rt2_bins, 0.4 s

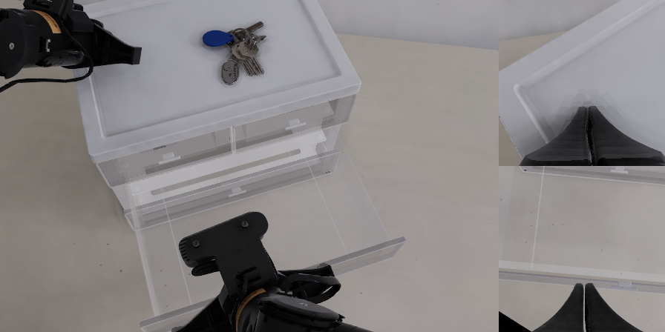R 146 -5 182, 38 21 -90, 52 -86 1, 0. L 433 225 243, 69 -11 -72, -17 -99 -1, 0. Camera 17 -29 717, 47 7 -88, 14 -99 0

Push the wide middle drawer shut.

0 122 129 81 124 126 119 255 128 128 128 127 128 128 255
